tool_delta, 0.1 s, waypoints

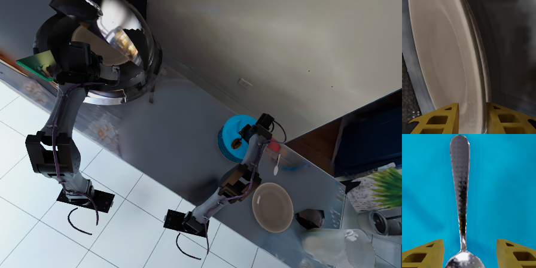R 507 859 374, 27 91 32, 72 3 -69, 40. L -225 733 573, 6 58 81, -3 81 -58, 18. Camera 988, 26 89 37, 96 -28 0

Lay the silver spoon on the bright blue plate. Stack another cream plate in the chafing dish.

R479535452501506520501 L497496477498499500499
